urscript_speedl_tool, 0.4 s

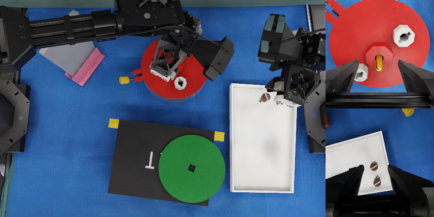R 231 619 206, -29 95 8, 28 0 96, 37. L 19 671 269, 2 100 0, -51 1 -86, 61. Camera 792, -2 98 21, 100 2 0

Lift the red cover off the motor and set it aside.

speedl(in_tool([0.000, 0.000, 0.000, 0.00, 0.00, 0.00]), a=5) # right
rq_move(112) # right
speedl(in_tool([0.002, 0.000, 0.016, 0.00, 0.00, 0.00]), a=5) # left
rq_move(25) # left
